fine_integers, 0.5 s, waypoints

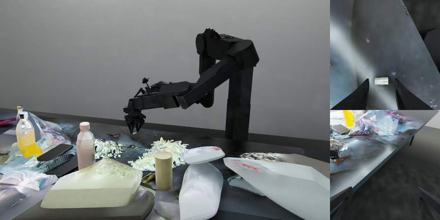R 437 -236 126, 92 -2 -39, -1 -100 2, 99. L 521 -35 21, 4 -14 -99, -95 -31 0, 39. Camera 1005 1739 811, -33 -88 -34, -94 35 0
43715,-23596,12618,26049,3,17210,9943,52092,-3545,2087,24659,-17968,1787,3864

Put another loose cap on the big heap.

43709,-23374,12509,26057,4,17197,9943,52159,-3294,1442,24662,-17975,1655,3976
